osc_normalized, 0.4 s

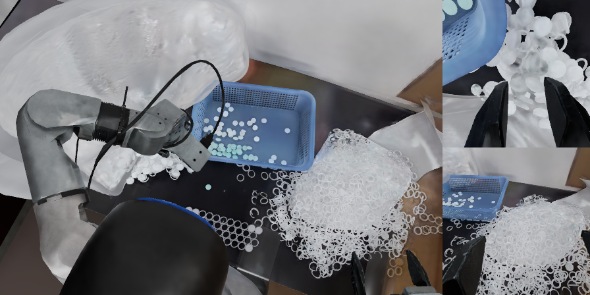R 163 -284 180, 89 35 -28, 36 -93 -1, 82. L 248 151 61, 1 14 -99, -97 26 3, 27. Camera 62 -41 753, 31 11 -94, 35 -94 0

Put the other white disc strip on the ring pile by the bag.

[0.000, 0.000, 0.000, 0.000, 0.000, 0.000, -1.00, 0.006, -0.008, -0.072, -0.006, -0.013, 0.038, 0.50]
